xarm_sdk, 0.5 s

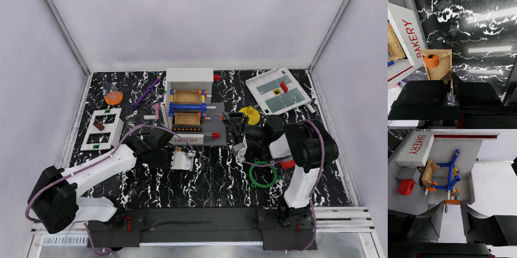R 354 -102 144, 28 96 -2, 0 3 100, 40. L 203 133 86, 21 -37 -91, -95 13 -27, 3. Camera -183 11 959, 52 1 -86, 0 -100 -1
right.set_servo_cartesian([353.6, -102.2, 144.0, 91.4, 0.5, 163.6])
right.set_gripper_position(393)
left.set_servo_cartesian([203.4, 133.1, 86.1, -163.2, -18.7, -103.4])
left.set_gripper_position(26)

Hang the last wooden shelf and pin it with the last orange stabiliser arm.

right.set_servo_cartesian([353.5, -102.1, 144.2, 91.4, 0.5, 163.7])
right.set_gripper_position(0)
left.set_servo_cartesian([215.3, 76.6, 127.6, -169.5, -16.9, -107.8])
left.set_gripper_position(0)
